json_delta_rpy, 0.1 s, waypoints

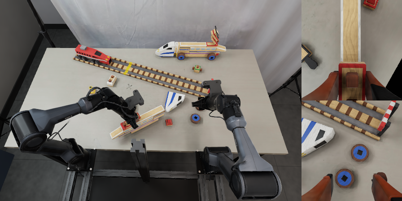R 228 -276 171, 50 5 -87, 11 -99 0, 51. L 163 49 138, 11 -33 -94, -87 -49 7, 31. Camera -192 -49 903, 50 3 -86, 3 -100 -2

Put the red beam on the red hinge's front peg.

{"right": {"position": {"x": 0.0, "y": 0.1, "z": 0.3}, "rotation": {"roll": 0.2, "pitch": 0.3, "yaw": 0.1}}, "left": {"position": {"x": -4.2, "y": 5.9, "z": -22.0}, "rotation": {"roll": 8.6, "pitch": -1.9, "yaw": -0.2}, "grip": 0.18}}
